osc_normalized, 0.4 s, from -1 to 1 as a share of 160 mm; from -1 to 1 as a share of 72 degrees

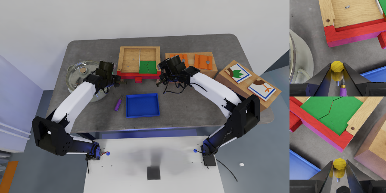R 372 -86 172, 54 29 -79, 54 -84 6, 18. L 363 184 175, 59 -12 -80, -25 -97 -4, 17. Camera -117 22 862, 47 0 -88, -3 -100 -2

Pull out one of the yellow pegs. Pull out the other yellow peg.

[-0.483, -0.091, -0.380, -0.270, 0.231, 0.196, 1.00, -0.489, 0.163, -0.350, 0.172, 0.282, -0.137, 1.00]
